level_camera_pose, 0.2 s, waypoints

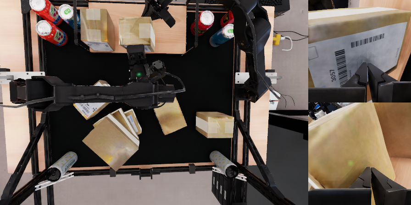R -3 595 238, -70 38 -60, -47 39 79, 0. L -16 598 134, -5 54 84, 11 84 -53, 0. Camera 751, 7 99 -8, 100 -7 0
R499649309430538440453539579000 L496650283495554584511584447000

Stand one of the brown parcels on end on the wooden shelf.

R497657311428535439443522579000 L494657288490553584495584446000
